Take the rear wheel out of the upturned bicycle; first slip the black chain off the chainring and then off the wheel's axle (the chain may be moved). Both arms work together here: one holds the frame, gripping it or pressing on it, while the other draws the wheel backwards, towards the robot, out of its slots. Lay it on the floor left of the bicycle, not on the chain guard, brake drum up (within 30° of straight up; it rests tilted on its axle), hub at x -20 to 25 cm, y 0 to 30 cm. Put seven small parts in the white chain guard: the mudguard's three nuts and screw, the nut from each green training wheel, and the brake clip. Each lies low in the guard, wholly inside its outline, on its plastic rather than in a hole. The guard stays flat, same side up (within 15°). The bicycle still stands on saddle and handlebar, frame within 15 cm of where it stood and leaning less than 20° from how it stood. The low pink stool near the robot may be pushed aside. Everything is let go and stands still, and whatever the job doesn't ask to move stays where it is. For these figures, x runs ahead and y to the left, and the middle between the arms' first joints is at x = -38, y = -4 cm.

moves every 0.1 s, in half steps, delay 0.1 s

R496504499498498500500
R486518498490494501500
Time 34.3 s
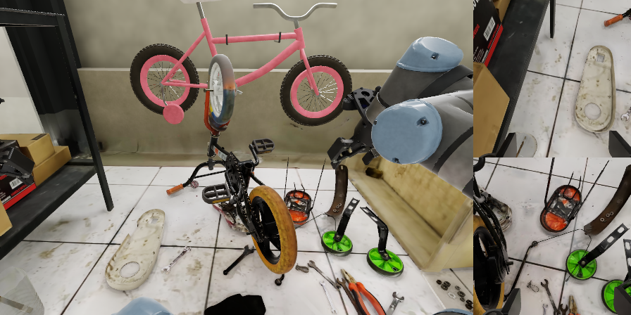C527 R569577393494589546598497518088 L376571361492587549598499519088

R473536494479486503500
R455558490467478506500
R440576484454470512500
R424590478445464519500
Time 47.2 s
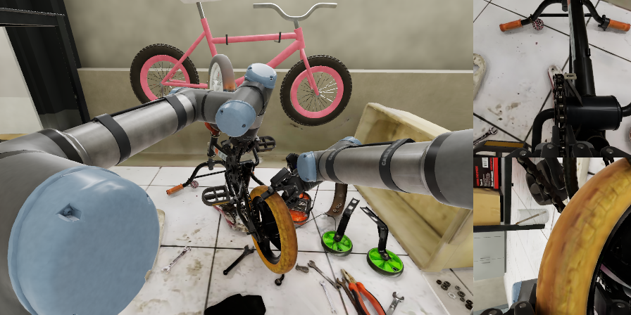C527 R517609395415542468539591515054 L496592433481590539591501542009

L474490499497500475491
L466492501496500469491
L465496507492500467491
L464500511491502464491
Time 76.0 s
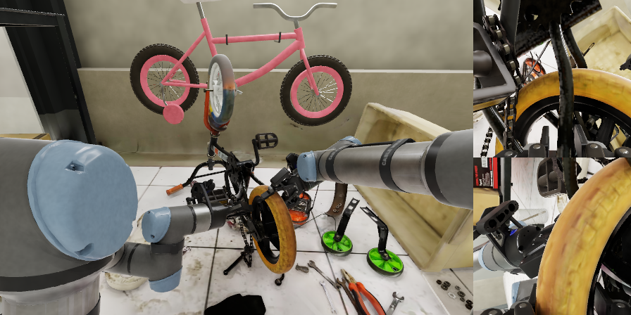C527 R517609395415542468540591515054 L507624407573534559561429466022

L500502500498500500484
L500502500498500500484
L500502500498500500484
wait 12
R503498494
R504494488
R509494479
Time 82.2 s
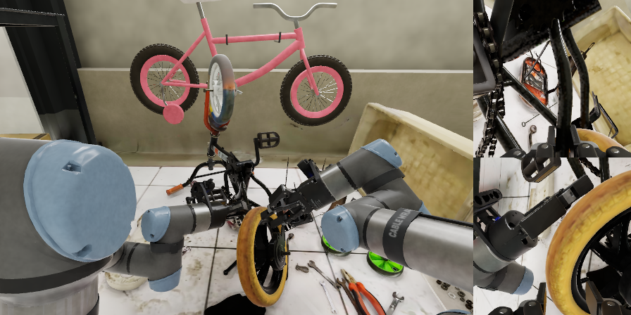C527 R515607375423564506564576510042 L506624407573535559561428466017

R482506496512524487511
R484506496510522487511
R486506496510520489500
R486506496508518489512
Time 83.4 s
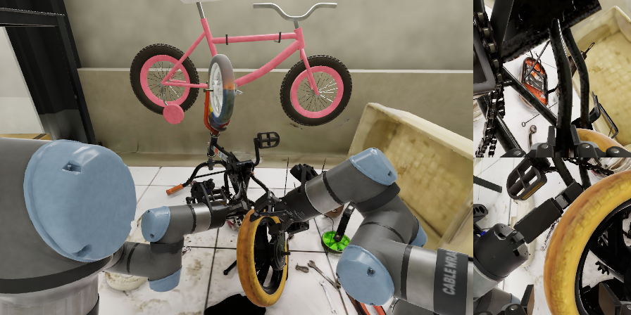C527 R510610373436572529575566502065 L506624407573535559561428466017

R494502499505510495507
R494502499505510495507
R494502499505510495507
R494502497503508494507
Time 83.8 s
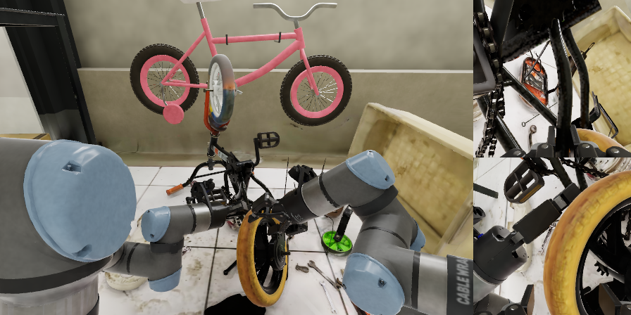C527 R510610373439572533577564500068 L506624407573535559561428466017

R494502497503508494500
R494502497503508494500
R494502497505508495500
R494502497504508497500
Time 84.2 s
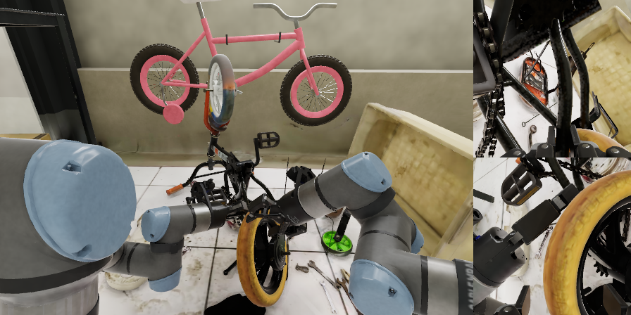C527 R509611373442573536578562498072 L506624407573535559561428466017

R496502499502506498500
hold
hold
hold
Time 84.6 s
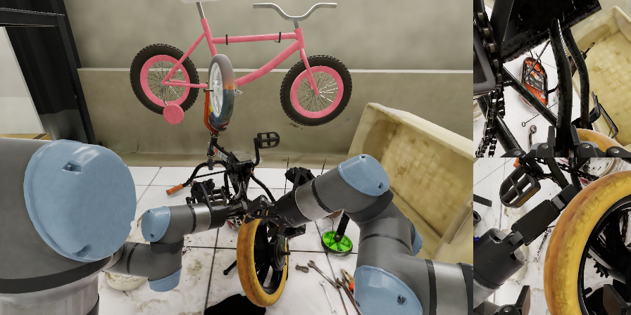C527 R508611373444574538579562496072 L506624407573535559561428466017

hold
hold
R494508503
R487516508
R482522512
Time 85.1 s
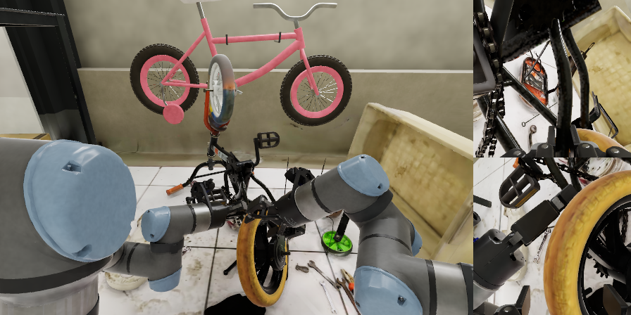C527 R508611373444574538579562496072 L506624407573535559561428466017

R480526513
R480526513
R482526514
R484524512
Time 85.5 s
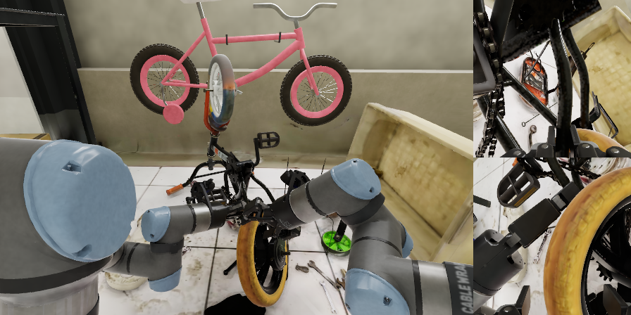C527 R506614374444574538579562496072 L506624407573535559561428466017

R484522512
R487520510
R487518510
R489516509
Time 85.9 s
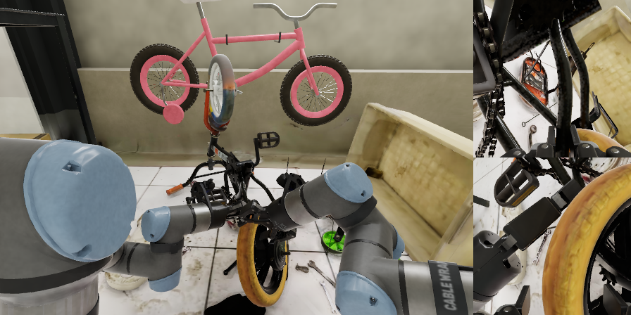C527 R504617376444574538579562496072 L506624407573535559561428466017

R491512507
R493510507
R493510505
R493510505
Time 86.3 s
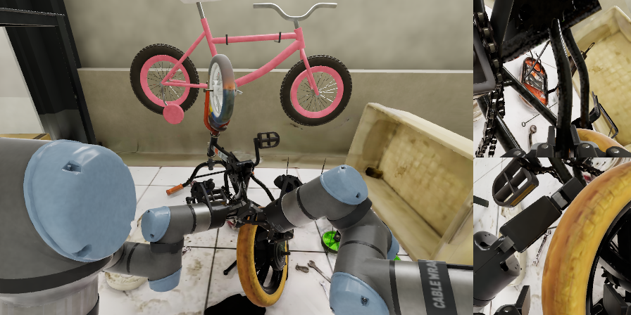C527 R503618376444574538579562496072 L506624407573535559561428466017

R493510505
R493510505
R495508505
R495508505
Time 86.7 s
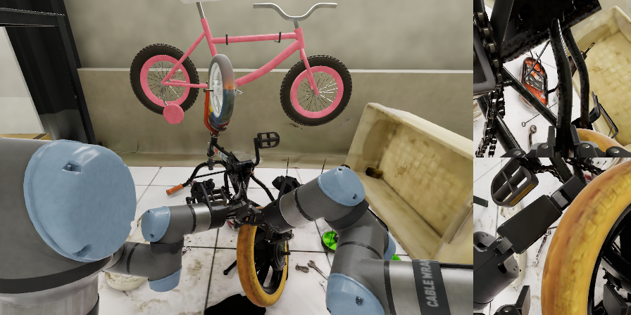C527 R502619377444574538579562496072 L506624407573535559561428466017

R495508505
R496508503
R496506503
R496506503
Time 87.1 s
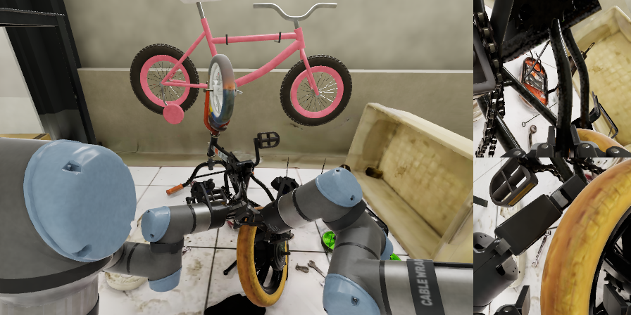C527 R501620378444574538579562496072 L506624407573535559561428466017

R496506503
R496506503
R496506503
R497506504
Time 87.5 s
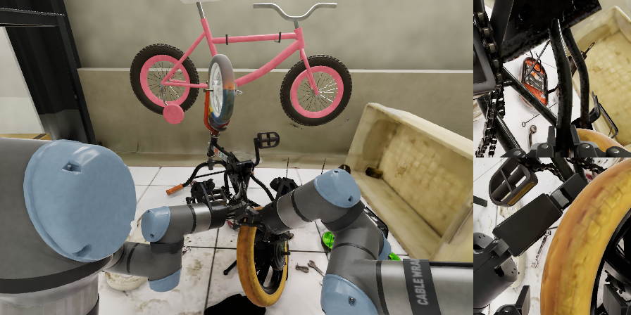C527 R500621378444574538579562496072 L506624407573535559561428466017

R497506506
R497506504
R497504504
hold
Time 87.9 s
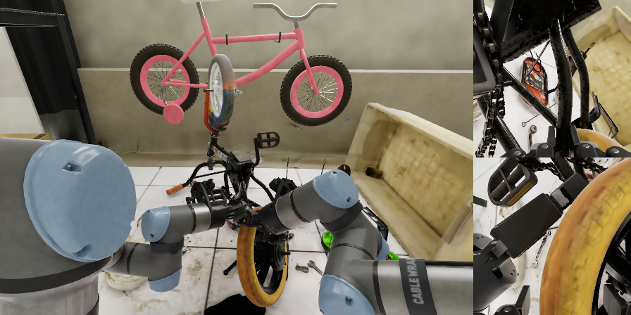C527 R500622378444574538579562496072 L506624407573535559561428466017

R500502502500500500460
R500500502500500500460
R500500500500500500460
hold
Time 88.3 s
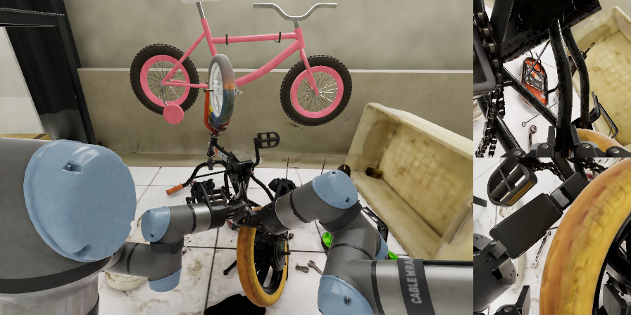C527 R500622378444574538579562496064 L506624407573535559561428466017

R500498500502500500460
R498498500502500500460 L502498498
R498498500502500500460 L502498498
R498498500500498500460 L502498498
